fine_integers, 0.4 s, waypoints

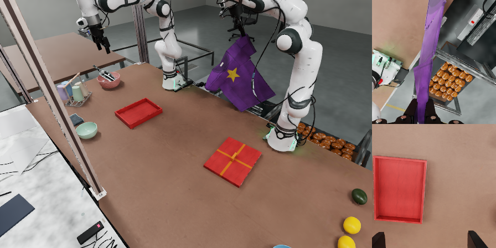R 522 -538 474, -11 -1 -99, 9 -100 0, 90. L -81 86 589, -28 34 -90, -84 -53 7, 11. Camera 1082 759 972, -54 -54 -64, -71 71 0
52180,-53849,47414,31257,1356,-1721,8960,-8120,8590,58873,-25415,14249,6318,1136

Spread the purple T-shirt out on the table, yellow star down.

52179,-53850,47417,31258,1354,-1721,8960,-2468,5752,54873,-25524,14504,6421,0
